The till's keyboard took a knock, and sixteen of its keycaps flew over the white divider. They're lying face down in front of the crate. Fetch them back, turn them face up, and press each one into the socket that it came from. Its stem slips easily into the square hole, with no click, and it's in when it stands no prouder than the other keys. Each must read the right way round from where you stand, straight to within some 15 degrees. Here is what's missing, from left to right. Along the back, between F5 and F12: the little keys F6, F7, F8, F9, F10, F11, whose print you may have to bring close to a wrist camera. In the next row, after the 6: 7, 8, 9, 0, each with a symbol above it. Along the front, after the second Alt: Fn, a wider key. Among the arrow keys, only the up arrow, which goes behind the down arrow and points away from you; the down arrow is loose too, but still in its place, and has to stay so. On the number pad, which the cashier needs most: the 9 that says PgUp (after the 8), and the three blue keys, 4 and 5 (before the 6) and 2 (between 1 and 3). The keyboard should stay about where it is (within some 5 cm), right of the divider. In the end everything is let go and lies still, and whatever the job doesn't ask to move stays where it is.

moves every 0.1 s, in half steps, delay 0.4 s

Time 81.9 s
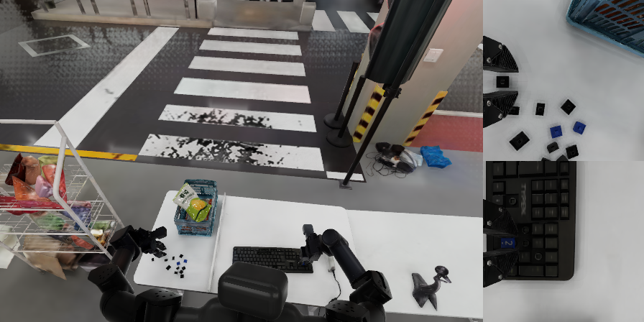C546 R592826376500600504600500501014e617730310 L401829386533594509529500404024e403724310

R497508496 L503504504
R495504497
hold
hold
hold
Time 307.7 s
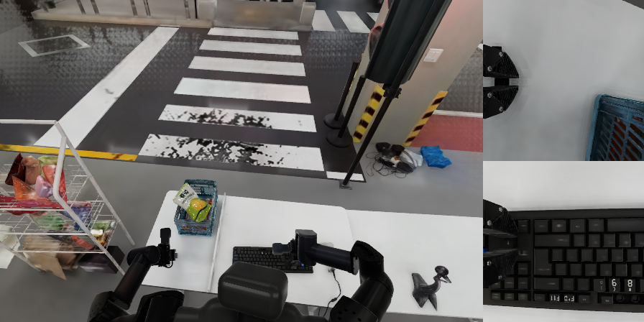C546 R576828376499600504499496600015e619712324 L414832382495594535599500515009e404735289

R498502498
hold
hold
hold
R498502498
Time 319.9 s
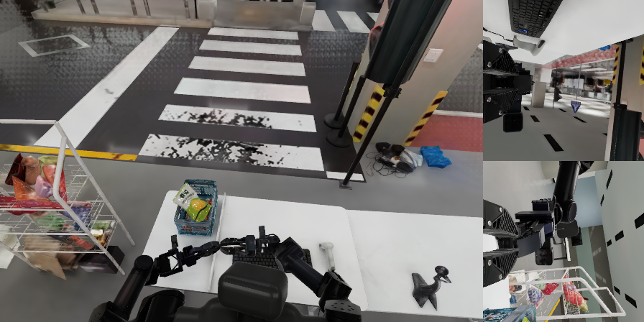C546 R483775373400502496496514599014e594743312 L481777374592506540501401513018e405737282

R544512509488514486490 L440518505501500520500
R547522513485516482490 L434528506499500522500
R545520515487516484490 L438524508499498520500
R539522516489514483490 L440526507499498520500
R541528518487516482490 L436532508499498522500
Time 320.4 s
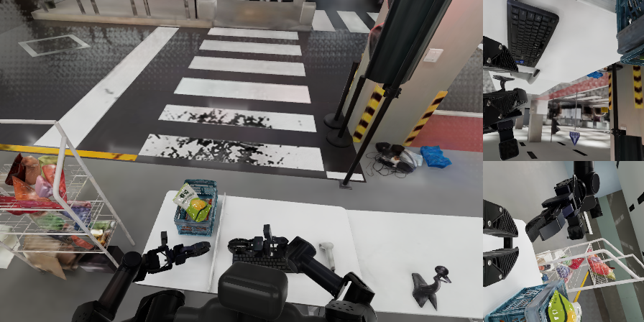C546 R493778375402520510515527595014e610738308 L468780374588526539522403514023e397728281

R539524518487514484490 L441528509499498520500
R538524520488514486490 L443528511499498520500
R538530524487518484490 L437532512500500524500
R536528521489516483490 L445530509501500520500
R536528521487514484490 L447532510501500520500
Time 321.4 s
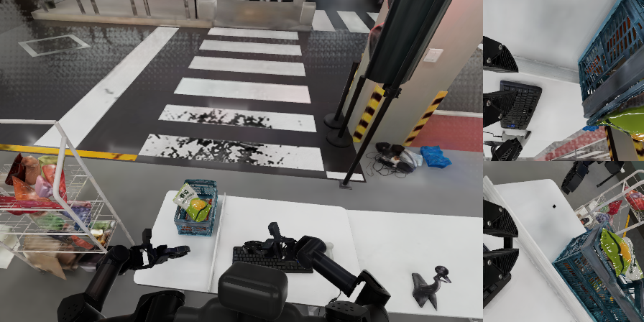C546 R513794383419552526550539577014e618732306 L439797375572558538557419515023e392720284

R528530522488516486490 L449534512501498520500
R532538525485518484490 L445542511499498522500
R528536522487514484490 L451538510499498518500
R528534522487516484490 L457538511501500518500
R528536522485518484490 L453544511501500522500
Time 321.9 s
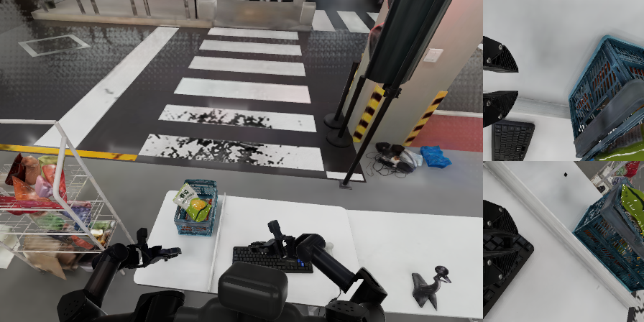C546 R521803387432567529566539565014e616733309 L426807377560571537571432516023e392719287

R525536520488516486490 L459540510501498518500
R523532519487516482504 L467534509499498520500
R521532515485518480500 L471530509500500524500
R512520514488514488490 L485520508501500518500
R512516512485516484490 L491516507501500520500
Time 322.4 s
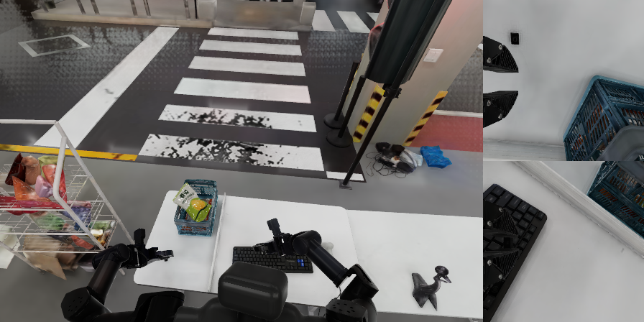C546 R528814391447580528579535550014e609734313 L414818378545581536583447516023e393720289

R516516510483520480504 L491516505500500524500
R500506510490514489500e458508515 L499508506500500516500
R507508509488516486490e452506518 L497504507501500518500
R509512503480522479490 L491508507500500526500
R497504505488514488504 L501504506500502516500e511518494
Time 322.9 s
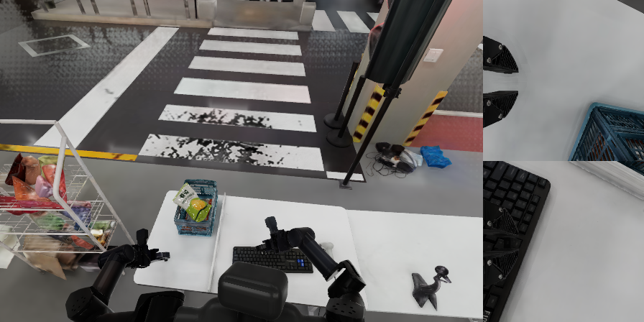C546 R533821393465591523591526533014e600736319 L407825378527590535592465518023e394723289

R501502508488514488500 L503504506500502516500e511520494
R511508504482520478490 L495504505502498524500
R499506504480524477490 L501504508502500524500
R501506504480524477504 L503506506499500522500
R503504504488516488500e460468531 L503502506500500512500
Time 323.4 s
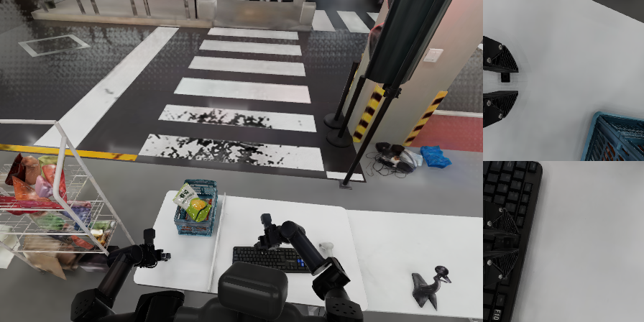C546 R534824393482597516597515518014e587736324 L405828378510594534597483517023e396726288

R501498504496506499490 L509500505
R515502504 L499498504
R506500501500500498504 L499498504
L499498504
R500498502500500500490
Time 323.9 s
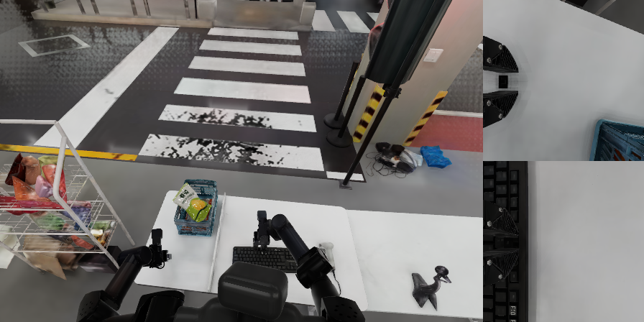C546 R534825393499600504600501501014e573731332 L405830379494594533599500517023e398729288

hold
R500498500500500500504
hold
R500500500500500500490
hold
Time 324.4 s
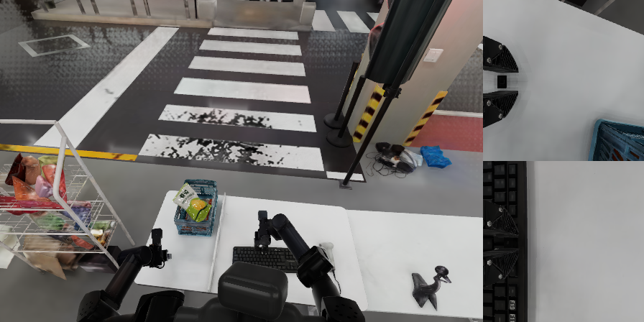C546 R535825394500600504600500501013e574730332 L405829379494594534599500517023e399729288

R500502500500500500504
hold
R500500500500500500490
hold
R500504502500500500504 L500506500
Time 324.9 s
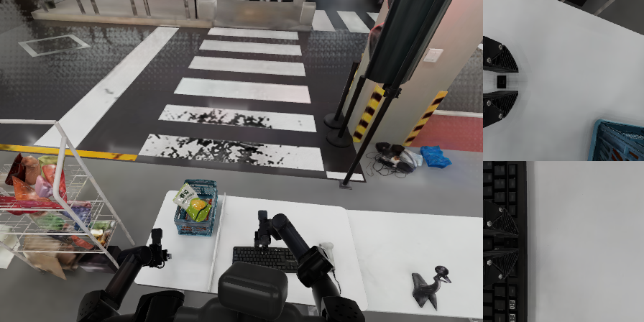C546 R535825394500600504600500501013e574730332 L405829379494594534599500517023e399729288

R502508502 L500512500
R502508502 L502510500
R500506502500500500490 L502508500
R498506502 L500506500
R500502502500500500504 L500506500
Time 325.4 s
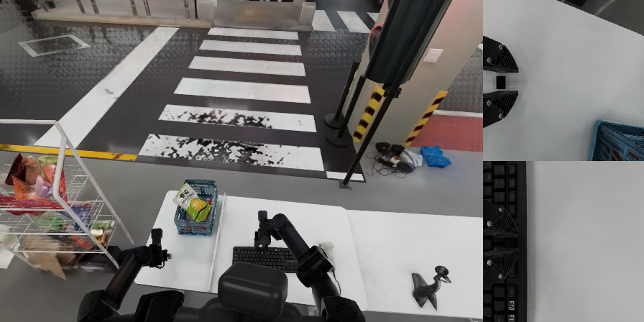C546 R535826394499600504600501501013e574730332 L405830379494594534599500517023e399729288

hold
hold
R500500502500500500490
hold
R500500500502500500504
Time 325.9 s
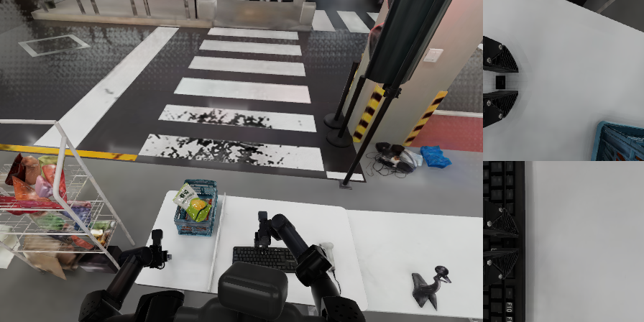C546 R535827394499600504600501501013e573729333 L405832379494594534599500517023e399730289

hold
Re507496503
R500500500500500500490e503492506
R505500503
R500500500500500500504
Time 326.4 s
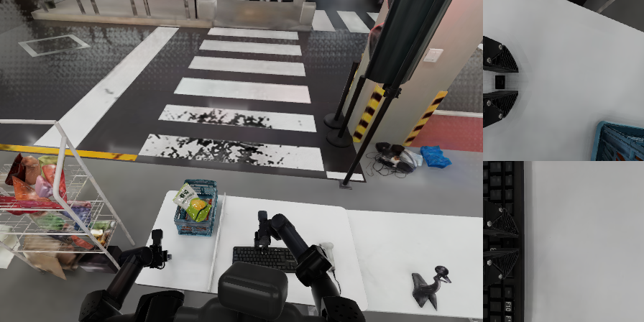C546 R535827394500600504600500501013e573729333 L405832379494594534599500517023e399730289

hold
hold
R502500500500500500490
hold
R500500502500500500504
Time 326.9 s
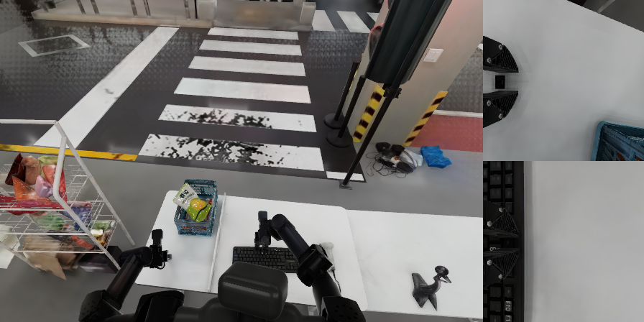C546 R535827394500600504600500501013e574729333 L405832379494594534599500517023e399730289

hold
hold
R498500500500500500490
hold
R500500500500500500504
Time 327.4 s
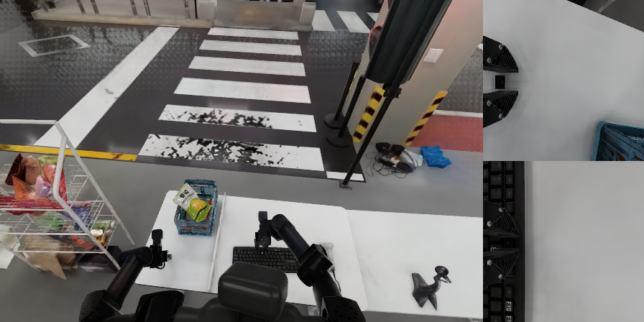C546 R535827394499600504600500501013e574729333 L405832379494594534599500517023e399730289

hold
hold
R502500500500500500490 L500500500500502500485
R502498500 L500500500500502500485
R502498500500500500504 L500498498500500500489
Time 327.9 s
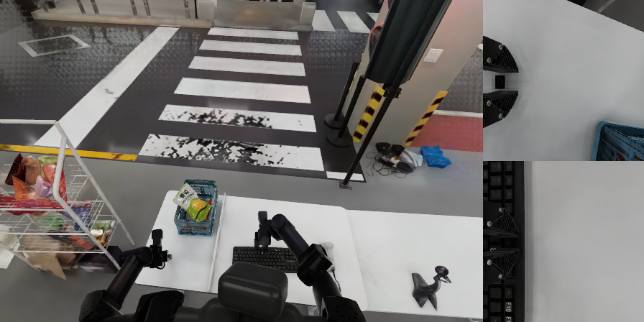C546 R535827394499600504600501501013e574729333 L405832379494594534599500517023e399730289

L498498498500500500494
L498498500500500500494
R500502498500500500490 L498498502500500500494
hold
R500500500500500500504
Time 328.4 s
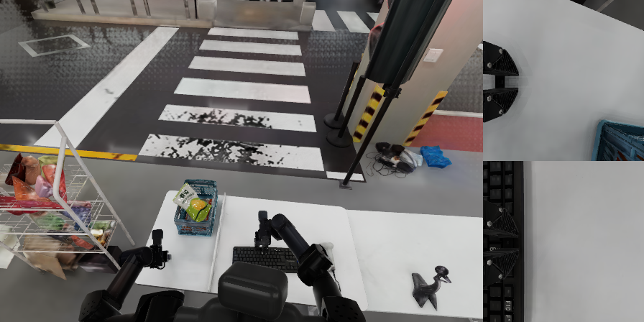C546 R535827394500600504600500501013e574729333 L405832379495594534599500517015e399730289

hold
hold
R500500502500500500514
R500500502500500500507
hold
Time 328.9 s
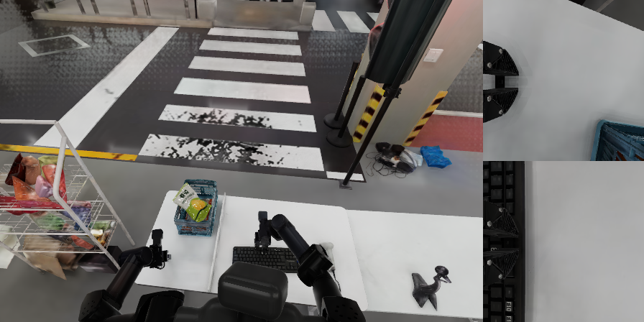C546 R535827394499600504600501501013e574729333 L405832379495594534599500517015e399730289

hold
hold
hold
R500494500
R502490500
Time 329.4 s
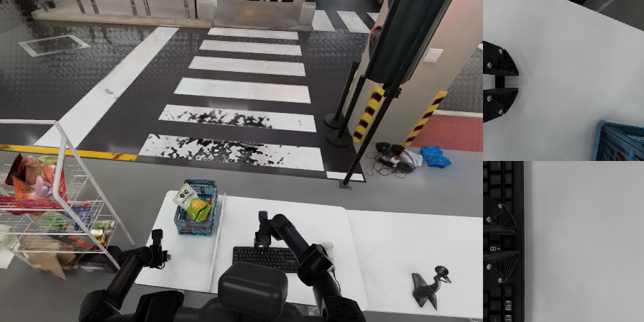C546 R535827394499600504600501501021e574729333 L405832379495594534599500517015e399730289

R500494500500502500486
R502500498500502500486
R500506498498500500490
R500508500e499490506
R502508500
R506508501
R506506501
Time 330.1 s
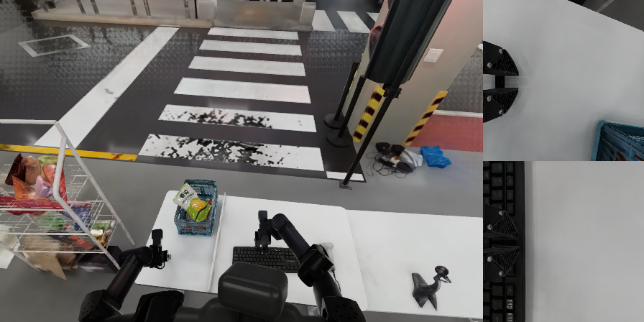C546 R535826394500600504600500501006e574729333 L405832379495594534599500517015e399730289

R504502501
R504502499
R504502499
hold
hold
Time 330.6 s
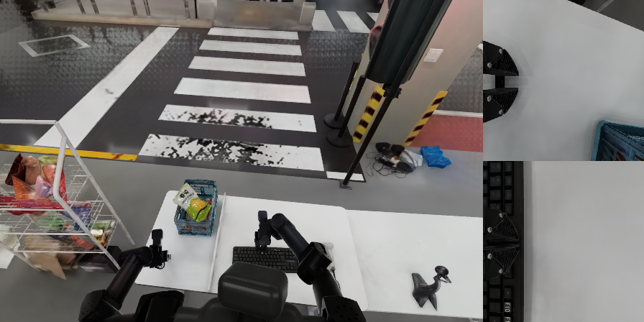C546 R535827394499600504600501501003e574727334 L405832379495594534599500517015e399730288

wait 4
R500490498504496514515 L506486499508506487490
R498478498509490529515 L512470500514512474490
R480468491509488533512 L524462498514512474490
R457462484509488531505 L551462500512510474490
R451468481508488525500 L552470498509508478490
R456474481508490523500 L551470500511508480490
R448472478508488527500 L561466503512510476490
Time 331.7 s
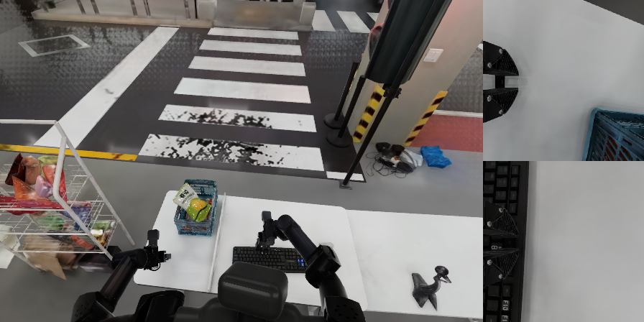C546 R536825394488599507599512505015e582730331 L407828380508591540598487511015e396726285

R456476481506490525500 L553472500509510480490
R457476482506492523500 L551472500509510480490
R451474481508490527500 L561468503512510476490
R456476481506490523500 L553474500511508480490
R460478480506490523500 L553474500511508480490
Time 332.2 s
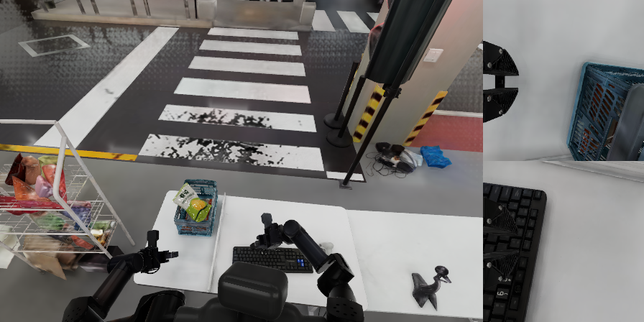C546 R525819389465593511593533516018e593734325 L421819380530583547594465501015e393722281

R450472479508490527500 L563470500512510476490
R458478478506492523500 L555474500509508478490
R458478476506490523500 L555474500509508478490
R454474479508488525500 L563468502512510476490
R458478478505490521500 L557476499511510480490
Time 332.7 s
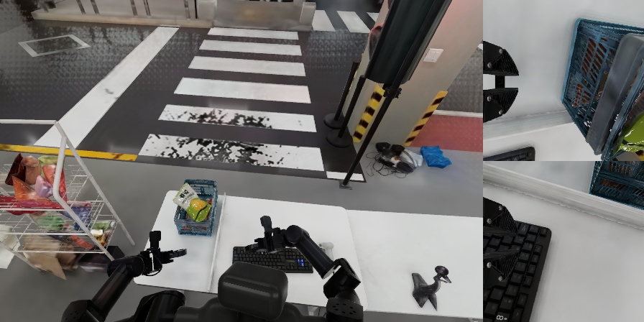C546 R515814385445583513583550525018e598736320 L435811381549570551585448489015e393722278

R458476478506490523500 L557474499509510478490
R454472477508490527500 L563466502510510474490
R460476478506492523500 L553472502511508478490e520528497
R458476476506490523500 L553472502511508480490e522530497
R454472479508490525500 L559466503510508476490
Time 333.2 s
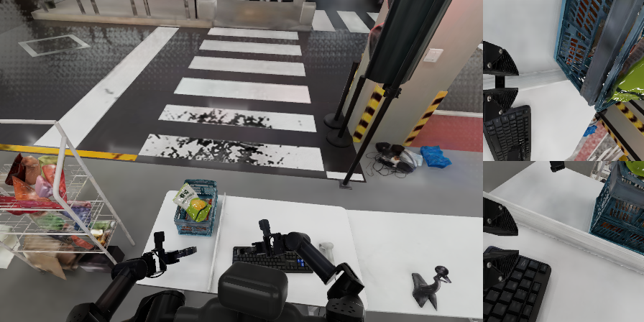C546 R505809381429569512568564535018e601738316 L449804381566554552572435477015e395725277

R460476478505490521500 L551468504511508478490
R460474476506490523500 L551470502511508478490
R456466479506490527500 L557466503512510476490
R460472478504490524500 L553470502509510480490
R460470480506490523500 L551468502509508480490
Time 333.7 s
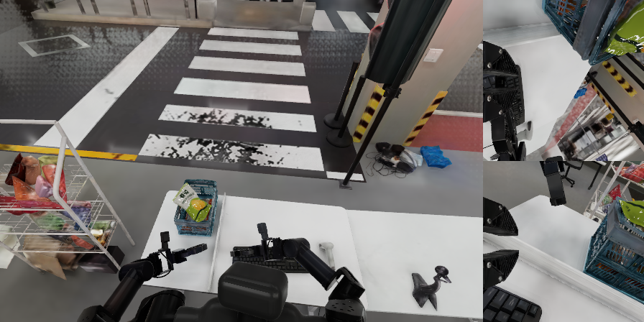C546 R495803376415552510550574544018e601740313 L463795382580534550555424465015e400732277

R458464480508490525500 L557458501512510476490
R465470481505492521500 L551466500511508478490
R462462480506490525500 L553458502510510476490
R458450478507488533500 L563444502513512470490
R458440478508486535500 L563430502517514467490
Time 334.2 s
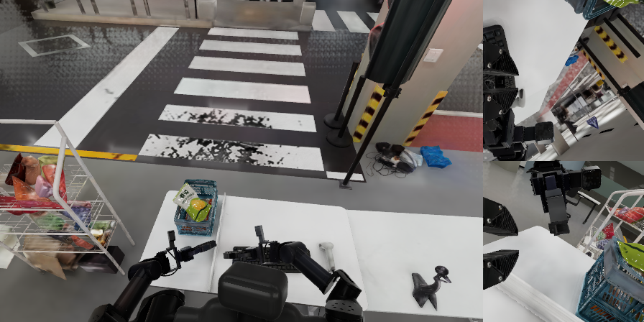C546 R486796371405532505530580553018e599742312 L476786382588513545536419453015e405737280

R465438483510486535500 L553426502515514467490
R479460493507492521500 L529456504509508480490
R490486500501498506500 L510488502503502493490
R498494502
R498492502
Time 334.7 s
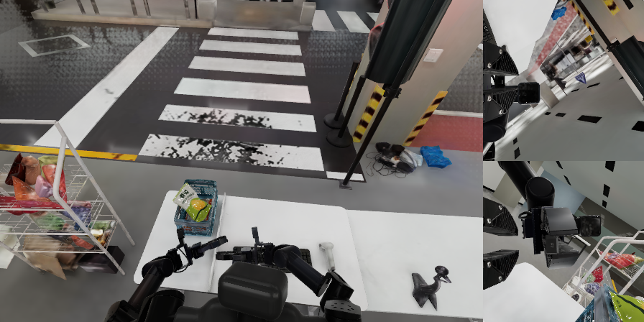C546 R477785366400506496502580560018e594744312 L490772382592485535509420441015e412743285

R498490502
R498490502
R498492502
R498496500
hold
hold
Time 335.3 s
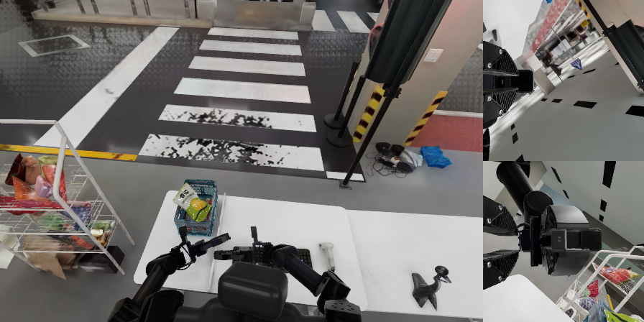C546 R476782365400501494497579561018e591744312 L493769383592479533504421439015e415745287

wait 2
R510500500516500501500 L490500498486500500490
R523500503531500501500 L477500497469500499490
R533504501535500501500 L465500495465500499490
R535502501535500503500 L463502496465500499490
R535500503535500503500 L462506492465500499490
R533500505535500501500 L462506492465500497490
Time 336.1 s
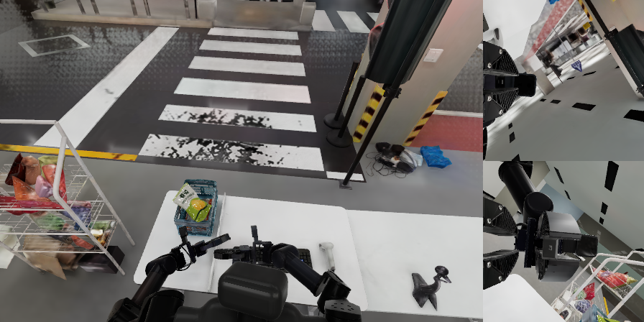C546 R476780366400500494496574567018e592744312 L492769383592481535503416445015e414744287

R530494511535500501500 L466512487465500497490
R528490514535500503500 L467516485465500499490
R519488519535500503500 L477520479464500500490
R510486523533500501500 L482522478467500499490
R503488518520500501500 L491516483480502499490
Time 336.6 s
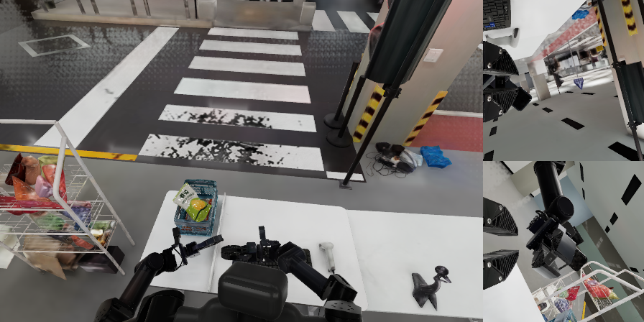C546 R485779368400500494495548588018e597744310 L483770381591490539501403475015e407739285

R494490513516500501500 L500512490482500501490
R487494510518500501500 L509510491480500499490
R485492508518500501500 L510510486482502499490
R491496507516500500500 L509510491486502500490
R490500504508500499500 L505504493492500501490
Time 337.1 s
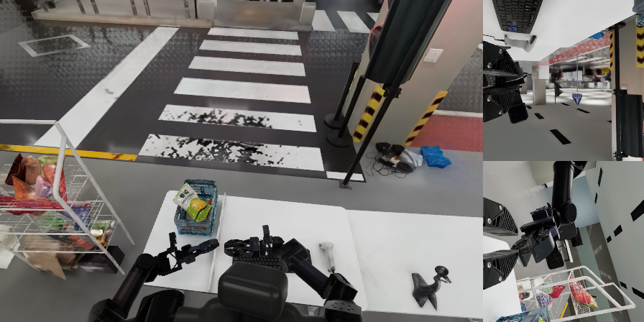C546 R487776372400500494494524597018e597743311 L479774377591500541499400501015e404736284

R486502500
R490502498
R494502499 L496498503
R494504499 L496498503
R494502499
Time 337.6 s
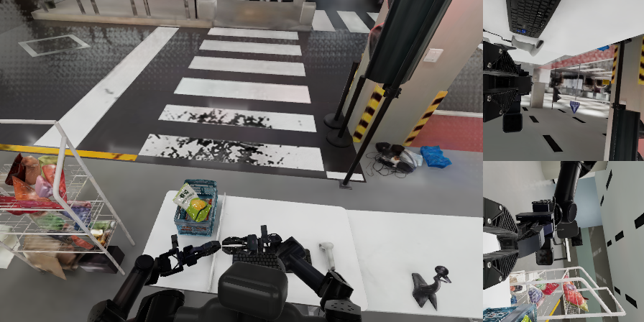C546 R484774374400500494494512599018e594744312 L482776375591504540499401513015e404736283

R498504498
R500502500500500500482
R500502500500500500482
R500502500500500500489
R500502500500500500492
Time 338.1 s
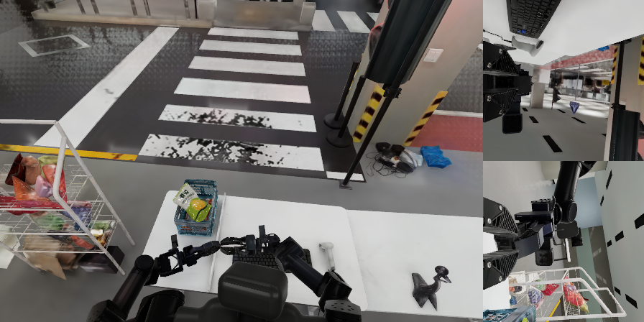C546 R483774373400500494494513599018e593744312 L481776375591505541499401513015e404736283

R500502500500500500492
R500502500500500500492
hold
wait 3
L500498498500502498514
R502500500 L500498498500502498510
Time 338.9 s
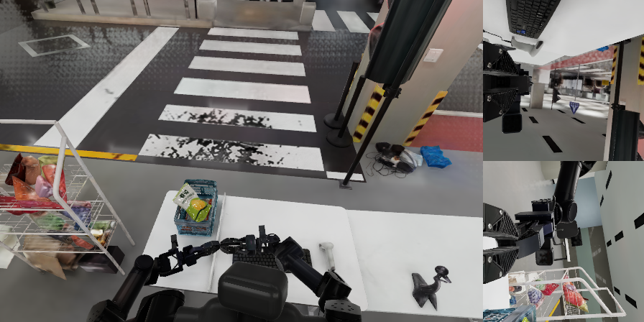C546 R483775373400500494494512599009e593744313 L481776375591505541500401513015e404736283

R520502501501500484492 L494500499501500504507
R537504502503500469492 L488504500502500512500
R556504509507500469492 L480500503502500512500
R560508509506498475492 L476500502502502510500
R560516511504498477492 L476504500501500508500
R559522517504498477492 L476504500501500508500
R558528519504498477492 L474504500500500510500
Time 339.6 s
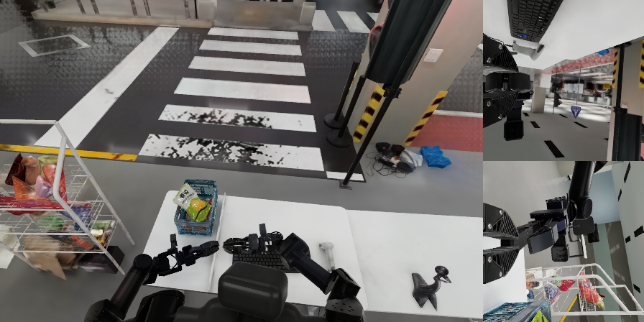C546 R488777374401514494496513599009e600740313 L480776375592508539504401512024e402734283

R554532520503500477492 L474504500500502510500
R552536520503500477492 L476504500501502508500
R552540520504498475492 L476506500501500508500
R550538523504498475492 L476504500502500510500
R548540525504500477492e501492506 L476506500502500510500
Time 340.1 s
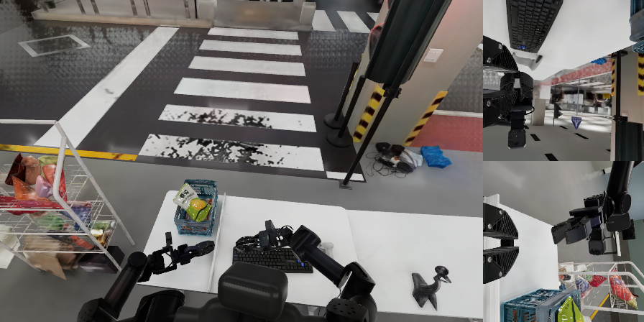C546 R503783378407535494498510599009e610733315 L474777375591515539512401512024e399731283

R548544525504500477492e497496507 L474504500502500510500
R544542521501500478492 L474506500499500508500
R542542522503500477492 L476506500499502508500
R542546526504500475492 L474506500500502510500
R542548522503500477492 L474506502502500510500
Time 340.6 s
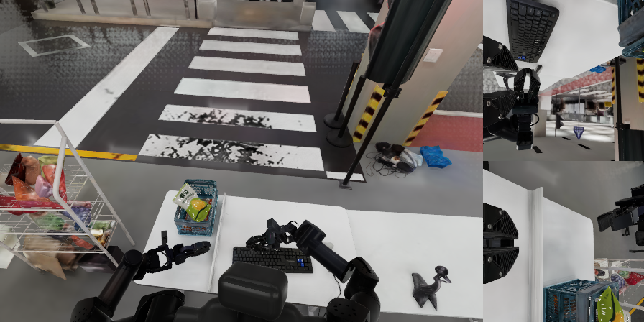C546 R516794383417555495499507600009e612729318 L469778374590522538519402511024e396727283

R538548520503500477492 L476506500501500508500
R538552520502500475492 L475508498501500508500
R533548519503498477492 L476506500501500508500
R518526513502498488492 L486504500
R516524510501500484492 L476504500501502508500
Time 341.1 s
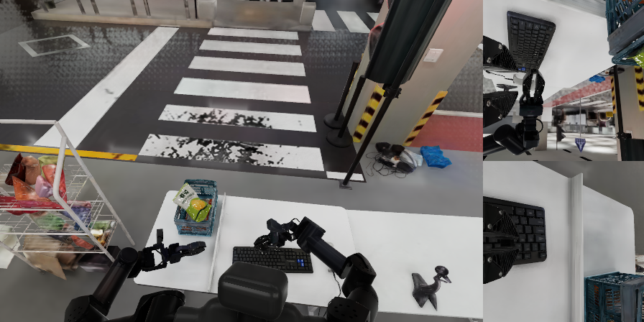C546 R528807389430571497501505600009e610727321 L463779374588528537526404510024e394723283

R518528509503500477492 L464508500500502510500
R509520507503498479492 L464506502499500508500
R505516505504498475492 L472506502502500510500
R505516505504498471492 L476506500502500512500
R496506503503498481492 L482504501501500508500
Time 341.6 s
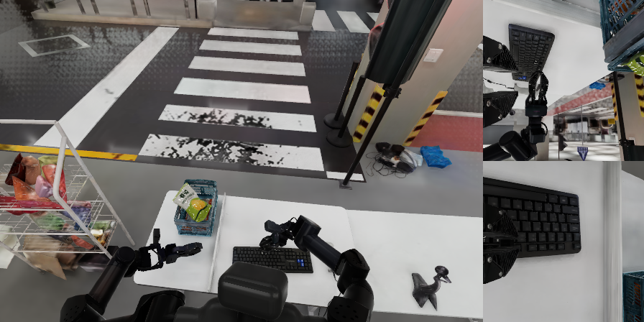C546 R536817393445583498501503600009e606726324 L458780373587534536533406510024e392721283

R500506502503498479492 L486504500501502508500
R507510503503498469492 L484504500500502512500
R492502501503496481492 L488500500501500508500
R492502501503498481492e473504510 L490500502501500506500
R509508503504500471492e460504514 L488506498500502510500
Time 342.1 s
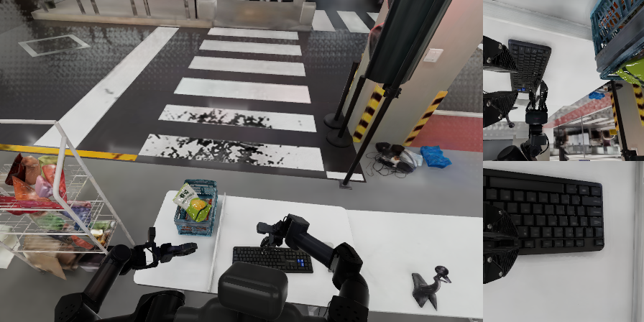C546 R538822394464593500502500600009e602725328 L453782373584540536540409509024e390717283

R491508495503498467492 L486502500502502514500
R498508498505498465492 L488500502502502514500
R498504500503498479492 L492500501501500508500
R498502500501498494492 L496498503
R507500503
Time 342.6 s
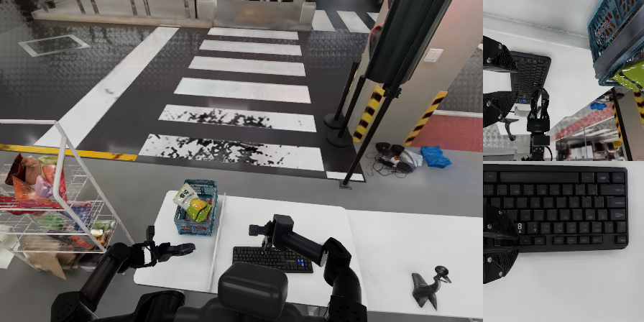C546 R540824395487599503501497600009e594724332 L450782373581547535548413508024e389714283

hold
L496500501
L496500501
Le504508499
Le504508501
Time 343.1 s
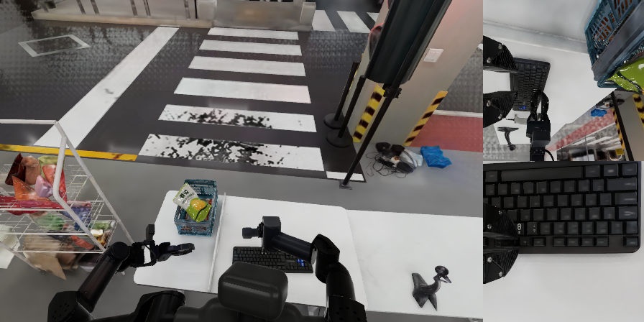C546 R540825394500600505499495600009e586724335 L449782373579551535552415507024e388712282

hold
hold
hold
R496504499
R493510497
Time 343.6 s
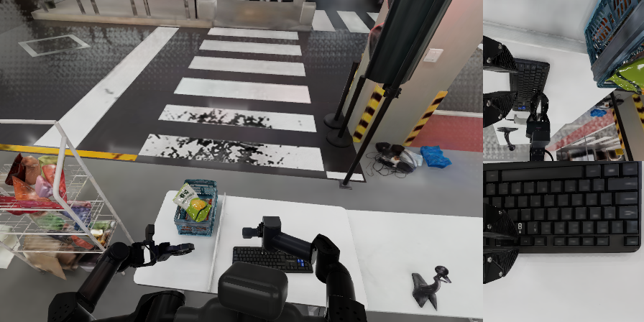C546 R540825395500600505499495600009e586724335 L449782373579551535552415507024e388713282

R493514495
R495514495
R497512496
R497508496
R497504496
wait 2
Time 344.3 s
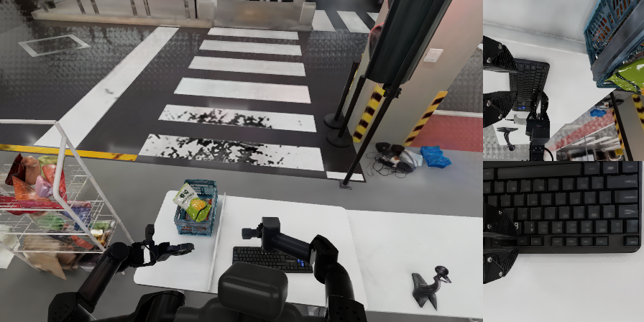C546 R539827395500600505499495600009e585725334 L449782373579551535552415507024e388713282

hold
hold
hold
hold
R500500500500500500514
R500500500500500500506
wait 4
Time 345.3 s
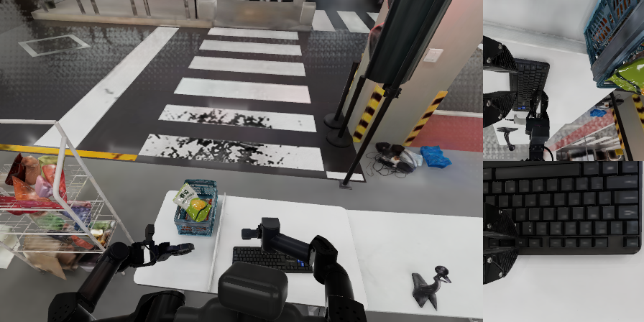C546 R539827394500600505499495600012e585725334 L449782373579551535552415507024e388713282

R500496500
R500490500
R504492499500500500492
R507494503500500500492
R507502503500500500495
R503504504
R502506502
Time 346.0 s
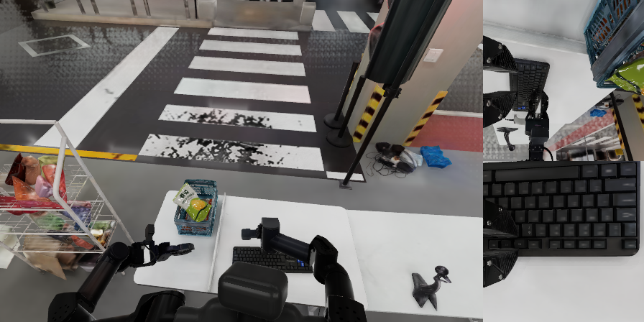C546 R539827394500600505499495600013e585725334 L449782373579551535552415507024e388713282

R500508498
R500506500
hold
hold
hold
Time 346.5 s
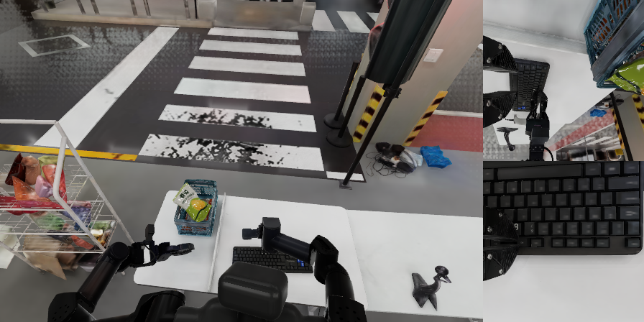C546 R539827394499600505499495600003e585725334 L449782373579551535552415507024e388713282

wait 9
R502490498
R502478498
R525452494500500500540
R547432493500500500540
R564442492502502500540
R561456488502500502540
